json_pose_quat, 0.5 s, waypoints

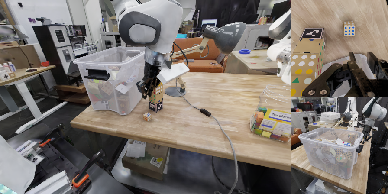R 483 -124 152, 7 32 -94, -98 20 -1, 28. Camera 69 -414 425, 71 51 -49, 56 -83 -5
{"arm": {"position": [0.483, -0.124, 0.152], "rotation": [0.132, -0.625, 0.762, 0.103], "gripper": 0.028}}

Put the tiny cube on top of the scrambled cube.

{"arm": {"position": [0.486, -0.135, 0.091], "rotation": [0.142, -0.627, 0.758, 0.112], "gripper": 0.059}}
